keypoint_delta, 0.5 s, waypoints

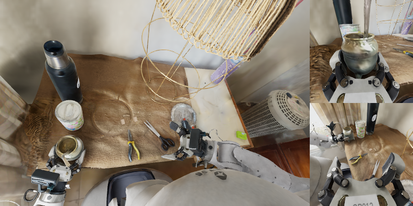R 196 534 145, -94 21 26, 27 0 96, 125. L -129 645 116, 17 -23 96, 98 -1 -18, 91. Camera 701, 26 85 46, 96 -29 0

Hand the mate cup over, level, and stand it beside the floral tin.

R500500500499501496503500505 L500503501520502496479501503
